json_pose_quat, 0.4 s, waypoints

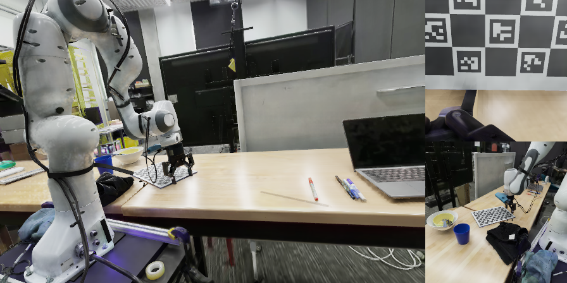R 378 -121 1, -5 -13 -99, 91 -42 1, 86. Camera -380 -594 367, 90 37 -23, 35 -93 -12
{"arm": {"position": [0.378, -0.121, 0.001], "rotation": [0.043, 0.839, 0.539, -0.058], "gripper": 0.086}}

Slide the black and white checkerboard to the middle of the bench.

{"arm": {"position": [0.378, -0.121, 0.000], "rotation": [0.042, 0.839, 0.539, -0.059], "gripper": 0.085}}
